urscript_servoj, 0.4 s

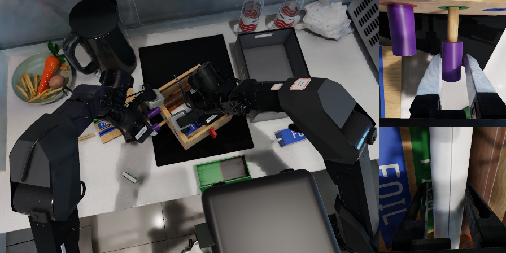R joints 35 124 -89 11 -6 -83, 427 -31 70, 40 34 -85, 81 30 50, 30. L joints -24 126 -105 49 -18 43, 381 99 71, -11 -41 -91, -90 -35 26, 19. Camera 162 40 743, 29 -7 -96, -24 -97 0
servoj([0.6178, 2.1622, -1.5567, 0.1949, -0.1047, -1.4437]) # right
rq_move(179) # right
servoj([-0.4132, 2.1931, -1.8403, 0.8610, -0.3180, 0.7421]) # left
rq_move(206) # left

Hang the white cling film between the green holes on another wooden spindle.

rq_move(255) # right
servoj([-0.4466, 2.2627, -1.9846, 0.9389, -0.3087, 0.7146]) # left
rq_move(255) # left
